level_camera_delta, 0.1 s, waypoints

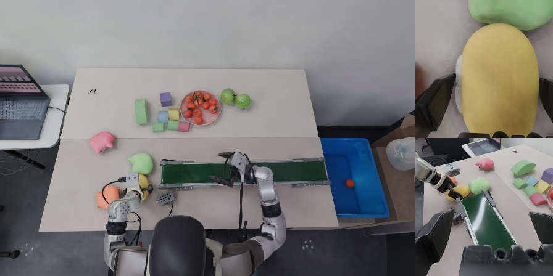R 46 850 265, -90 34 28, 34 12 93, 85. L -264 1044 234, -7 86 50, 99 0 15, 85. Camera 1066, 2 91 41, 100 -2 0

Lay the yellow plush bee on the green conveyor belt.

L503502502501501499478
